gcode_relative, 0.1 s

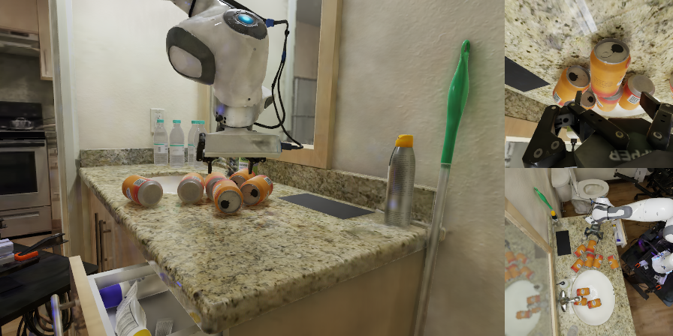R 340 -523 97, 54 33 -78, -51 86 1, 83. Camera -294 -838 211, 92 38 -15, 38 -92 3

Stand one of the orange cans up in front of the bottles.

G91 G1 X0.0 Y0.0 Z0.0 A0.0 B0.0 C0.0 S83.6
